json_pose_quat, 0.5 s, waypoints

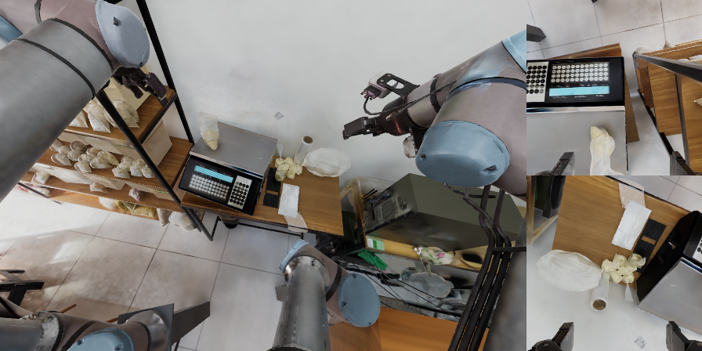R 381 -370 548, 49 0 -87, 0 100 0, 88. L 616 197 509, 17 -16 -97, 54 84 -4, 87. Camera 78 -14 884, 51 -17 -84, -18 -98 9
{"right": {"position": [0.381, -0.370, 0.548], "rotation": [0.252, 0.000, 0.968, 0.000], "gripper": 0.088}, "left": {"position": [0.616, 0.197, 0.509], "rotation": [0.104, 0.278, 0.953, -0.052], "gripper": 0.087}}

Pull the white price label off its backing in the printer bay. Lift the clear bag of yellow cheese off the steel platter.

{"left": {"position": [0.738, 0.099, 0.382], "rotation": [0.034, 0.415, 0.902, -0.112]}}
